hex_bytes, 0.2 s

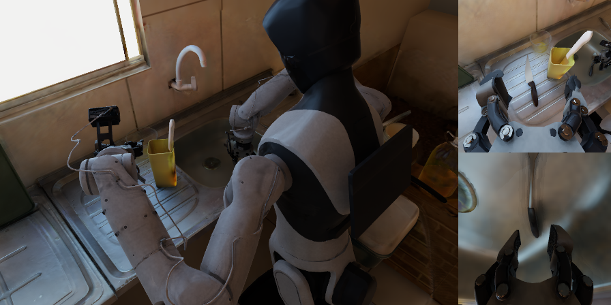R 53 944 1001, -1 100 0, 98 1 -20, 46. L -291 586 703, -20 42 88, 97 0 22, 93. Camera 1000, 0 65 76, 100 0 0

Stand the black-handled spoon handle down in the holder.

80180A80F7F480B7F89EC80080080080080080038A
